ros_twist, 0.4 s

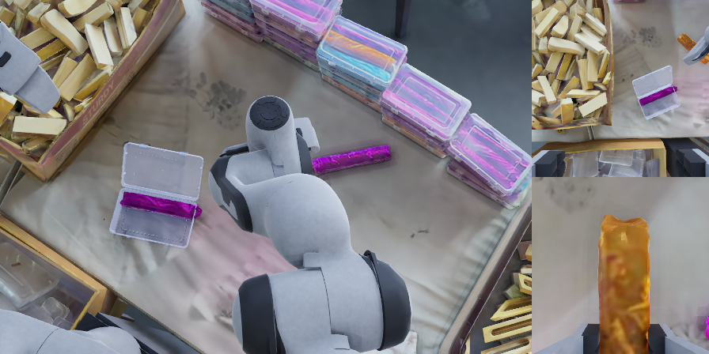R 517 202 65, 1 -1 -100, 73 -69 2, 30. L 299 529 481, 1 0 -100, -2 -100 0, 78. Camera 168 -11 1355, 23 15 -96, 54 -84 0

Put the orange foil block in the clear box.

right_twist: {linear: {x: -0.228, y: 0.150, z: 0.107}, angular: {x: 0.00, y: -0.01, z: 0.90}}
right_gripper: {position: 0.026}
left_twist: {linear: {x: 0.000, y: 0.000, z: 0.000}, angular: {x: 0.00, y: 0.00, z: 0.00}}
left_gripper: {position: 0.078}
